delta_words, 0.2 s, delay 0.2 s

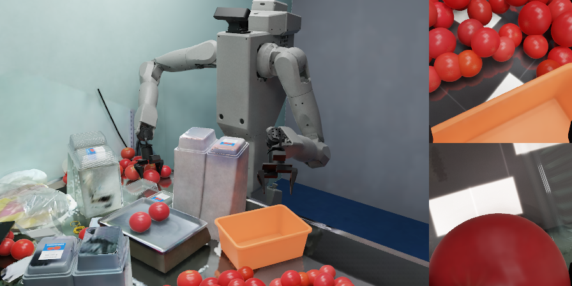R -315 872 1911, 15 94 -30, -84 -4 -54, 89. L 216 651 1308, -4 64 -77, -100 0 5, 89. Base. Head 0 54. Camera 913, 0 34 94, 100 0 0

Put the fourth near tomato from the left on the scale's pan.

R right 3 down 5 near 1 tipaway 0 close 22 L right 0 tipaway 0 B500500500
